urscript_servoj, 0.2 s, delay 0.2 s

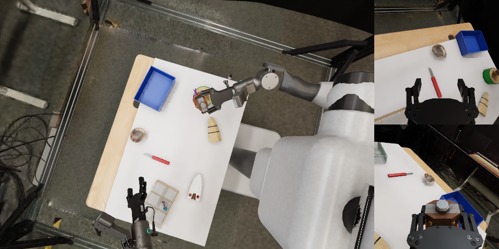R joints -47 15 16 -120 -8 -21 33, 307 -197 195, 81 54 -22, 58 -69 45, 59. L joints -12 36 5 -104 -53 68 -17, 472 168 225, 46 -62 -64, -46 -78 43, 72. Camera 325 -62 927, 2 -6 -100, -97 -25 -1
servoj([-0.8270, 0.2637, 0.2830, -2.0989, -0.1330, -0.3683, 0.5839]) # right
rq_move(49) # right
servoj([-0.2027, 0.6273, 0.0918, -1.8141, -0.9253, 1.1874, -0.2997]) # left
rq_move(0) # left

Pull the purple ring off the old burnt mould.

servoj([-0.7727, 0.2834, 0.1998, -2.1169, -0.4289, -0.4630, 0.5215]) # right
rq_move(193) # right
servoj([-0.4662, 0.9049, 0.4653, -1.6625, -1.3390, 1.1914, -0.3223]) # left
